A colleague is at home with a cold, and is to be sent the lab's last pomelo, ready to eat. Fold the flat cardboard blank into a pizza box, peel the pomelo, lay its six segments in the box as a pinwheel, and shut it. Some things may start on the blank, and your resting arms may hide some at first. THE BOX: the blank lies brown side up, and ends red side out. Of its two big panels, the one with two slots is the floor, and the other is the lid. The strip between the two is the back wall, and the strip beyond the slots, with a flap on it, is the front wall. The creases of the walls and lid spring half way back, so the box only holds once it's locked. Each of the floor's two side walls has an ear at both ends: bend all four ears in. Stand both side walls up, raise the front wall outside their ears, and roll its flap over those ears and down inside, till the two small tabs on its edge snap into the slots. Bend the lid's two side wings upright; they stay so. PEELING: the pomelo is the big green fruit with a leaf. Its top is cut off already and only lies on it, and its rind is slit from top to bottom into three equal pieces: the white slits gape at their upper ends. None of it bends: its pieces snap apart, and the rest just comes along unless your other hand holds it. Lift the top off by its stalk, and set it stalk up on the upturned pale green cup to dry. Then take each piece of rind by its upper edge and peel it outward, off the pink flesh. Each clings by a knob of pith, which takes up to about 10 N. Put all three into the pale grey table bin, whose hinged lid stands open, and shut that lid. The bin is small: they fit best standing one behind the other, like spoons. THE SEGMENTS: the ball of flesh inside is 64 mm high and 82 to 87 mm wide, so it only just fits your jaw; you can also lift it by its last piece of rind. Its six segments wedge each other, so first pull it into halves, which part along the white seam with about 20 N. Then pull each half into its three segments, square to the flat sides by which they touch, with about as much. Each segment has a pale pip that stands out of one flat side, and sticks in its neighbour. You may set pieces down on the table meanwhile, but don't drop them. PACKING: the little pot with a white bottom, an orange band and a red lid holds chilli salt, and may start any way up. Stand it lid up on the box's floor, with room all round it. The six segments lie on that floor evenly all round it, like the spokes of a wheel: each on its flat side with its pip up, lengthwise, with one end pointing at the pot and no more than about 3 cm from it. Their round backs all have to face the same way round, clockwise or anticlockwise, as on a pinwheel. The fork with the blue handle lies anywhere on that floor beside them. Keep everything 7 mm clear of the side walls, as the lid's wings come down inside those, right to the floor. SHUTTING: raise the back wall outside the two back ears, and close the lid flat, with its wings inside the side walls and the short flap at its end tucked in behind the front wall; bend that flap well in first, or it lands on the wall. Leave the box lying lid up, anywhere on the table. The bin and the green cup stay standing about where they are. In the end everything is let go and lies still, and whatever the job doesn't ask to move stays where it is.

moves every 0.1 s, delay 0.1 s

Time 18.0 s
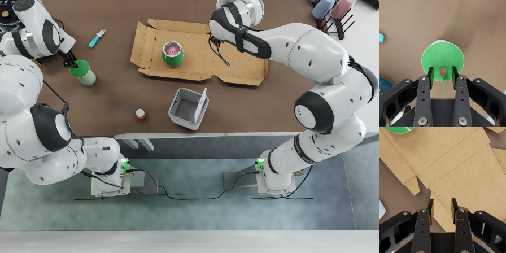C574 R532738408498600501568501573030e593649305 L370747390500600499526499403035e398646279

R470505518499503497500 L498479503
R473505516498503497500 L499464503
R478505514499503497500 L499466502
R477505515499503497500 L513470504502500498500
